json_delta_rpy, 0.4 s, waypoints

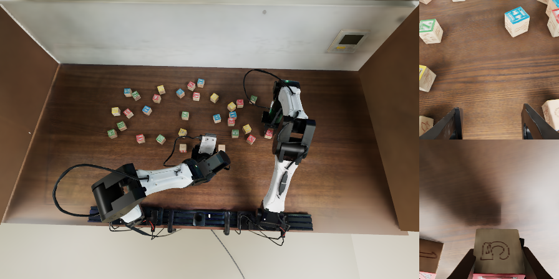R 377 -294 41, -33 8 -94, -23 -97 0, 30. L 287 -10 91, 80 3 -60, -5 -99 -12, 44. Camera -9 -43 933, 36 2 -93, 4 -100 0

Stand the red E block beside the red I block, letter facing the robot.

{"right": {"position": {"x": -21.8, "y": 19.5, "z": 55.8}, "rotation": {"roll": -0.9, "pitch": -8.8, "yaw": 1.4}, "grip": 0.19}, "left": {"position": {"x": 7.0, "y": 29.0, "z": 14.6}, "rotation": {"roll": -0.1, "pitch": 10.7, "yaw": -5.2}, "grip": 0.44}}
